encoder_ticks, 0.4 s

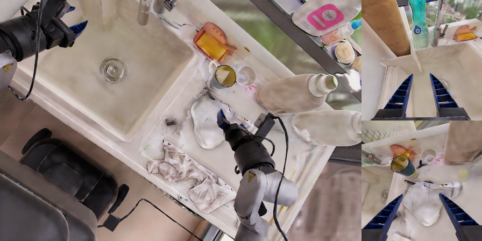R joints -25 -70 10 -97 100 -61 101, 490 -328 104, 54 31 -78, 15 -95 -27, 98. L joints -3 10 6 -138 -167 -78 -84, 440 230 110, 82 -9 -56, -14 -99 -4, 45. Camera 245 -72 848, 18 -16 -97, 58 -78 24
1760,1256,2158,949,3185,1352,3198,98,2008,2160,2118,476,153,1155,1088,45

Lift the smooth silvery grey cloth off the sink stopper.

1813,1240,2140,910,3216,1362,3323,98,2008,2160,2118,476,153,1155,1088,46
